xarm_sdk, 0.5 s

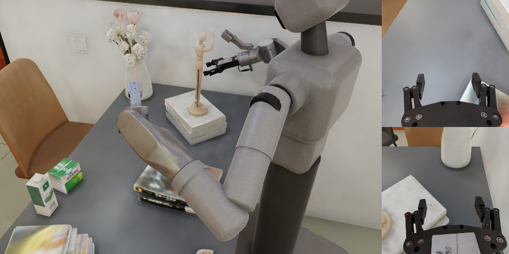R 475 -168 188, 82 44 -37, 48 -88 0, 70. L 402 316 190, 61 -48 -63, -65 -76 -5, 70. Camera -317 921 892, 50 -62 -60, -78 -63 0
right.set_servo_cartesian([474.7, -167.8, 188.2, 179.2, -68.4, 29.1])
right.set_gripper_position(850)
left.set_servo_cartesian([402.4, 316.5, 190.2, -175.5, -50.5, -44.3])
left.set_gripper_position(850)

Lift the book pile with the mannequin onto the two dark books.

right.set_servo_cartesian([469.6, -166.8, 179.0, 178.8, -67.1, 30.7])
left.set_servo_cartesian([411.3, 292.4, 181.3, -175.4, -49.5, -48.9])
